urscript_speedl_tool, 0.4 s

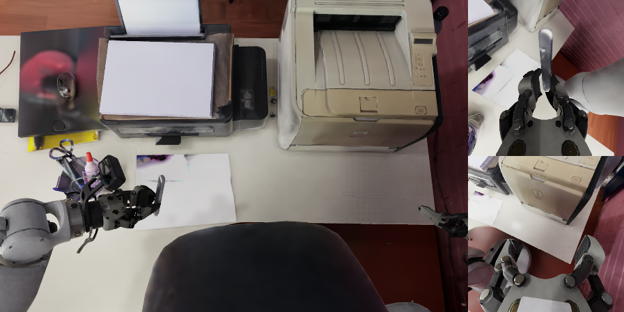R 446 702 79, -35 59 73, 91 4 41, 121. L -182 745 64, 83 50 25, 49 -43 -76, 15. Camera 1017, 0 97 23, 100 0 0

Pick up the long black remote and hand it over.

speedl(in_tool([0.000, 0.000, 0.000, 0.00, 0.00, 0.00]), a=5) # right
rq_move(0) # right
speedl(in_tool([0.037, 0.012, -0.012, -0.06, 0.15, -0.03]), a=5) # left
rq_move(255) # left
